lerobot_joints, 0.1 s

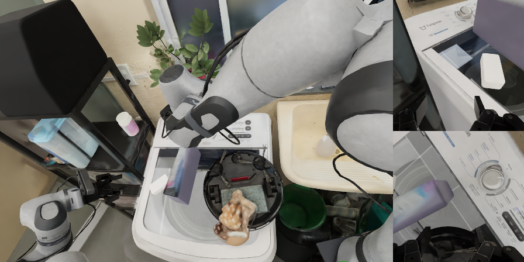R joints 46 15 -7 -119 -5 140 7, 482 42 364, 14 0 -99, 57 -82 8, 67. L joints -67 -73 118 -139 24 149 98, 457 426 239, 39 -74 -54, -90 -44 -4, 69. Camera -18 -19 998, 65 8 -76, -16 -96 -23
{"right_j1.pos": 46.0, "right_j2.pos": 14.9, "right_j3.pos": -6.9, "right_j4.pos": -119.2, "right_j5.pos": -5.1, "right_j6.pos": 139.8, "right_j7.pos": 7.3, "right_grip.pos": 75, "left_j1.pos": -67.5, "left_j2.pos": -73.5, "left_j3.pos": 117.8, "left_j4.pos": -139.3, "left_j5.pos": 24.4, "left_j6.pos": 149.1, "left_j7.pos": 97.7, "left_grip.pos": 79}

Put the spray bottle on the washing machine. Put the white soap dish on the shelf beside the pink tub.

{"right_j1.pos": 45.8, "right_j2.pos": 8.6, "right_j3.pos": -10.0, "right_j4.pos": -129.6, "right_j5.pos": -7.4, "right_j6.pos": 146.1, "right_j7.pos": 17.7, "right_grip.pos": 100, "left_j1.pos": -64.9, "left_j2.pos": -75.5, "left_j3.pos": 119.6, "left_j4.pos": -144.6, "left_j5.pos": 27.0, "left_j6.pos": 151.0, "left_j7.pos": 102.3, "left_grip.pos": 78}
